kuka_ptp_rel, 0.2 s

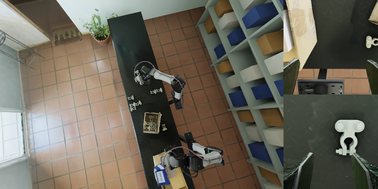R joints -49 107 77 -41 -27 -50, 302 -488 79, 54 9 -84, 12 -99 -3, 49. L joints -14 85 112 -86 -8 -11, 277 175 329, 52 1 -85, -1 -100 -1, 87. Camera 411 -145 1331, -4 -17 -98, -97 25 0

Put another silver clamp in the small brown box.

R: PTP_REL {A1 -0.44, A2 0.84, A3 0.32, A4 0.54, A5 -0.12, A6 -0.22}
R: GRIP(50.0)
